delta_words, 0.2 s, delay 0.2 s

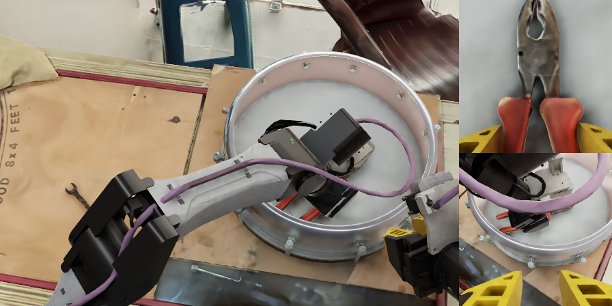R 208 662 252, -29 66 69, 92 0 39, 28. L 141 843 407, 32 89 32, 65 3 -76, 53. Camera 888, -2 87 49, 100 3 0

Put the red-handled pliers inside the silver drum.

R close 1 L right 1 down 2 away 1 tipaway 0 close 9
